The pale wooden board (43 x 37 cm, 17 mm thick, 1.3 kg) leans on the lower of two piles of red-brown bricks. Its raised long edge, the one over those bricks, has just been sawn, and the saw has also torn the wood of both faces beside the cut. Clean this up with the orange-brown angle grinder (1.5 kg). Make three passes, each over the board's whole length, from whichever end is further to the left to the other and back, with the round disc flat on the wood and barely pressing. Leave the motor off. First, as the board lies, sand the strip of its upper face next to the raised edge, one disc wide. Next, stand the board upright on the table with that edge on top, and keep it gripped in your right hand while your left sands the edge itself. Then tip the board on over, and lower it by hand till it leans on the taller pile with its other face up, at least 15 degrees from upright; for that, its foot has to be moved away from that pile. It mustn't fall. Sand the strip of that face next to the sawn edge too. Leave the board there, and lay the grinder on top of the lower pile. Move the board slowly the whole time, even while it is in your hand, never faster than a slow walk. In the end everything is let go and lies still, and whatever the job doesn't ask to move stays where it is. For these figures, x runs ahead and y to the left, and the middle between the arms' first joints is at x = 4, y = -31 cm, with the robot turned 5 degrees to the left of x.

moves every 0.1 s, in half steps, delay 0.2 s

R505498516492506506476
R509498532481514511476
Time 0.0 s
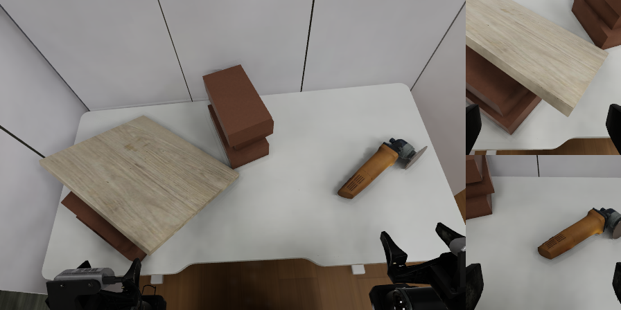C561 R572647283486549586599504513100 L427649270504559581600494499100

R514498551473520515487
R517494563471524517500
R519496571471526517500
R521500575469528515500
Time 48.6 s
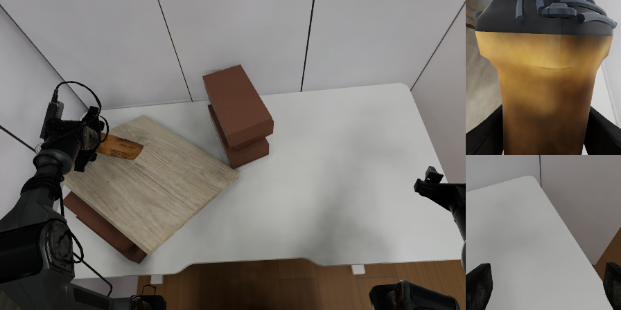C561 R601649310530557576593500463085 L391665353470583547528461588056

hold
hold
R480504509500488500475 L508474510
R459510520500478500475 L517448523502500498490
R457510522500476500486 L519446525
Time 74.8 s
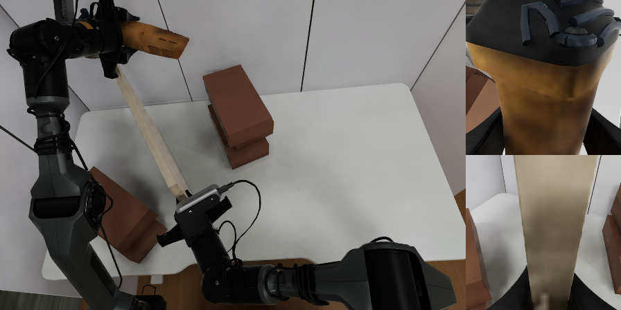C561 R459654308454533582587500549017 L440606383529557577526418551055

L502496498
hold
hold
L502504504
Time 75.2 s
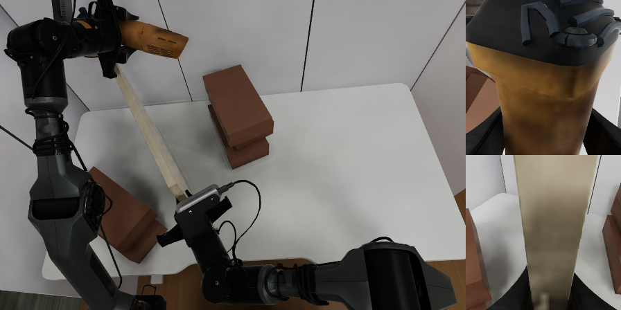C561 R459654308454533582587500549017 L440605382529557577526418550055

L502504504
L502504504
L502504504
R512500507496498506490 L502504504
R523496513491498514490 L502504504
R535482524493498522490
R541466530497500524490
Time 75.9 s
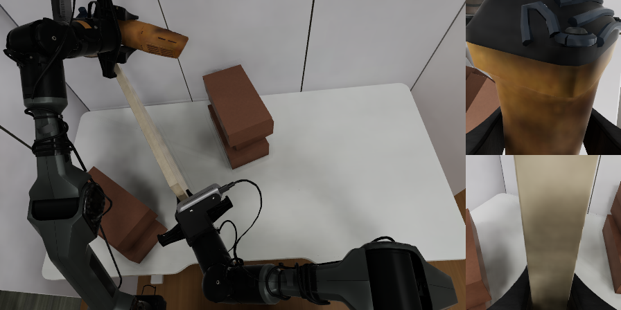C561 R460654308454533582587502549017 L440604382529556577526418550055

R544452534499500528490 L504478500510498494490
R546438538501500532490 L508452500521494487490
R548448538498498534490 L520442503525492475490
R548456538496496536490 L532436505526492467490
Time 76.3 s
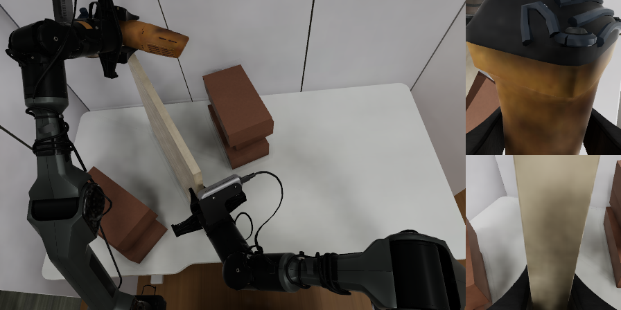C561 R467655312450534580587515548017 L440605383529555578524417550055

R543466530494496536490 L544444508522492459490
R539472522492496536490 L552458510518494455490
R532478505494498534490 L552472510514494451490
R526482493494498534490 L551482512512494451490
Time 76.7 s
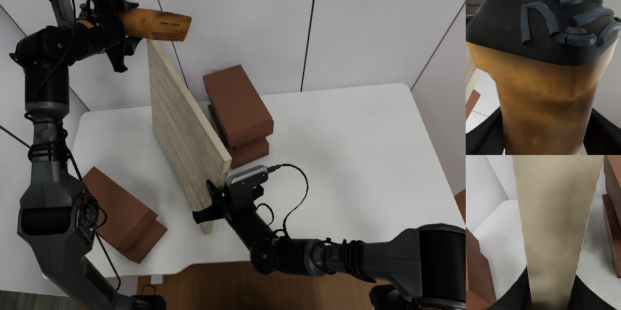C561 R475657316446534577584531546017 L443600385531543585511410542055

R519484477497498532490 L549488512510492448490
R516486467499498528490 L548486510510490448490
R512488461503498526490 L550486506508490448490
R510490458505498524490 L552486502508490448490
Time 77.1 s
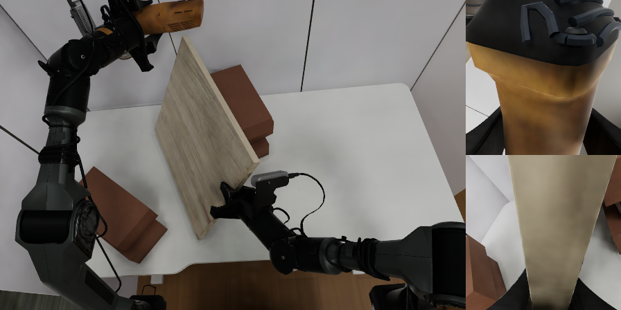C561 R483663316443535574577554533017 L453602389537530588482409538055

R511492468507498522490 L556496503506490452490
R511492478509498516490 L556502503506490458490
R507484488513496513490 L548504502503490468490
R502482494514496511490 L540504504503494478490
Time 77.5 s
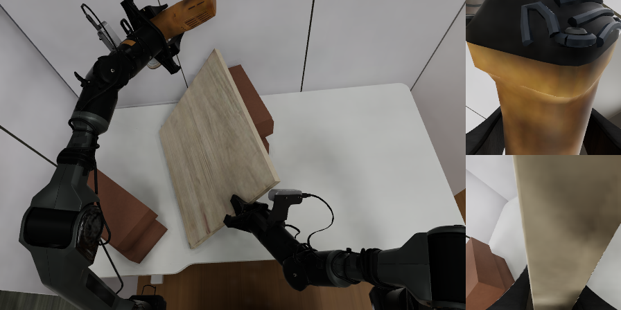C561 R488669310443536574571566523018 L460606392537520591460416535055

R504482498512498511490 L530504505503496488490
R504484500512498511490 L524504505502498494490
R504484502510498510490 L520500501
R504484502510498508490 L520496499
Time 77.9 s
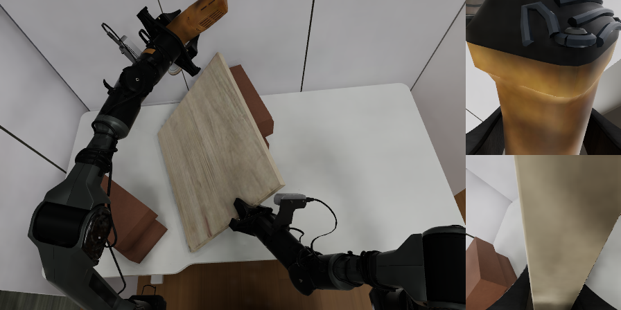C561 R489671309441533573568570524017 L467611394534515593445423532055

R502484504508500508490 L520492497502502498490
R504486504508500508490 L522490495
R504486504506500508490 L522490495
R506488504506500508490 L522490495
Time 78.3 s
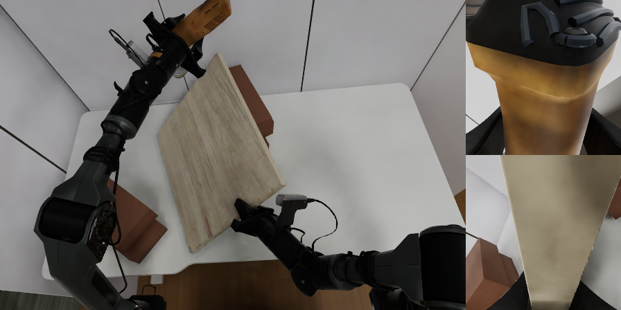C561 R490671309439531573566571524017 L469614395532515594443424531055

R506488504506500508490 L518488495504504502490
R504488504506500506490 L516484493504504502490
R502486504506502506490 L514480491504506502490
R502486504506502506490 L512476491504506504490
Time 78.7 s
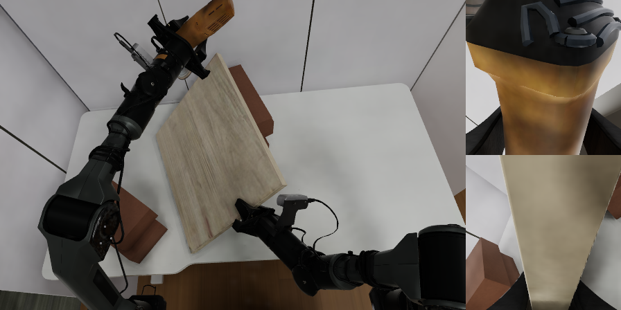C561 R490671309439530573565572525017 L470616396531515594442425531055

R502486504506502506490 L512474491504506504490
R502486504506502506490 L513474489504506504490
R502486504506502506490 L512476491504506504490
R502486504506502506490 L510476490504506502490
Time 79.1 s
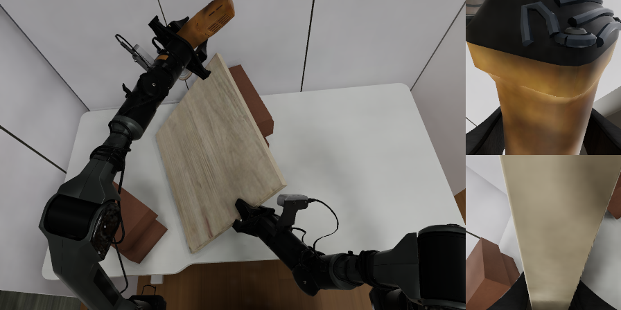C561 R490671309438530573565572525017 L470617396530515594442425531055

R502486504506502506490 L508478492
R502486504506502506490 L502482494
R502486504506502506490 L498488498
R502486504506500506490 L496494500
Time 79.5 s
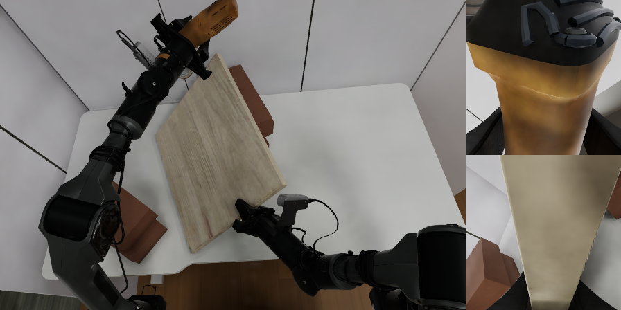C561 R490671309438530573565572525017 L472615395533515593444423532055

R502486504506502506490 L496502502
R502486504506502506490 L496504504
R502486504506502506490 L496504504
R492456506514498511534 L496504504
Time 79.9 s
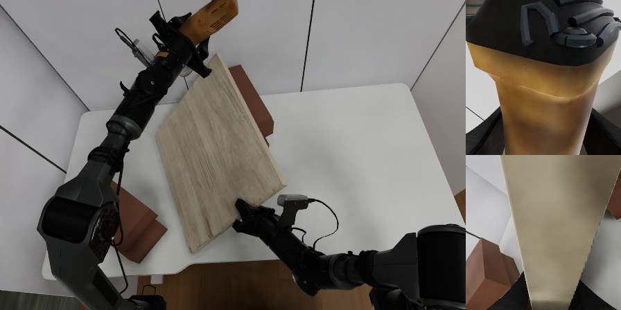C561 R490671309438530573565572525017 L473613394534514593444423531055

R480428507523496517534 L496504502
R491434480521494517527 L496504502
R500436452517492517507 L496504502
R505440444515492515500 L496504502
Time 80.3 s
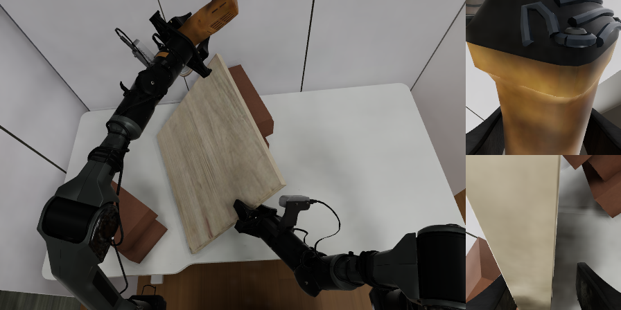C561 R491672308439531573565572524043 L473613394534514593444423531055

R517442443513490515500 L498504502
R525444441511488513500 L500504502
R529446441512484511500 L500504500
R543446474514484505500 L500504500
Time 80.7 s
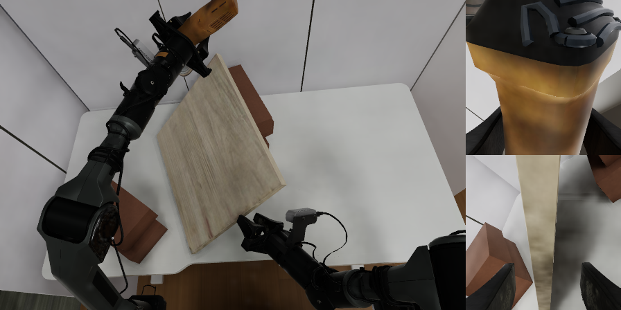C561 R495672298435531569564571528050 L472613394533513593444423531055

R556446505516484497500 L502504500
R553450518516484493500 L502504500
R546448536521486489500 L500504500
R542444552525490487500 L500504502
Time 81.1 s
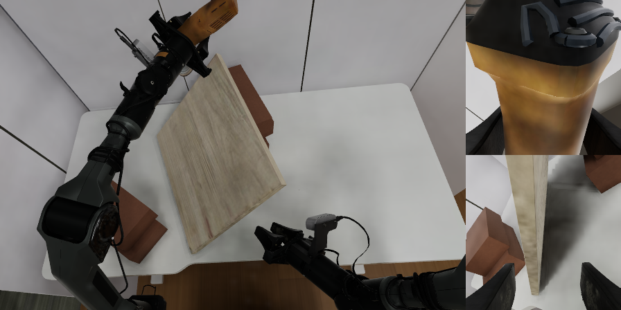C561 R505671293432536564566568532050 L472613394533513593443424531055

R541442562527492487500
R543440564531496485500
R547438566531498481500
R549434566533498480500
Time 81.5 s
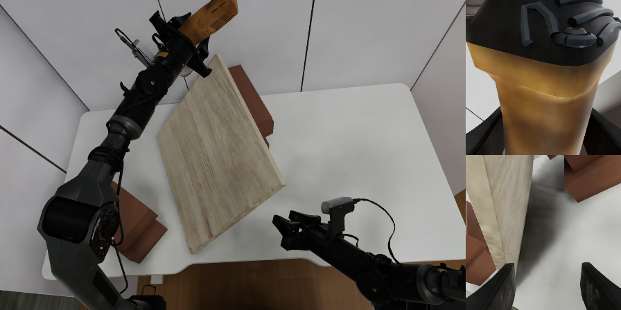C561 R515671299435543562572560535050 L472613395533514593443424531055

R551428568533500480500 L512508495
R553420569535502478500 L527516489500502504490
R551418566535502478500 L535522488
R559422563533504476500 L544526500
